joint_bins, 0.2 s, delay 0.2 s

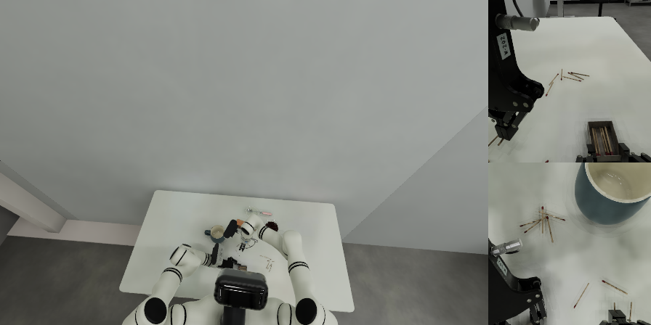R joints 74 110 -143 -45 72 64 -13, 360 -48 42, 3 6 -100, 91 -42 0, 1. L joints -67 -122 -98 35 75 -68 158, 251 -17 16, -6 -78 -62, -100 8 1, 31. Camera -43 -13 1319, 62 -3 -79, -1 -100 3

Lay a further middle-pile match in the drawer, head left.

123 131 131 112 114 139 229 2 128 128 128 128 128 128 128 123
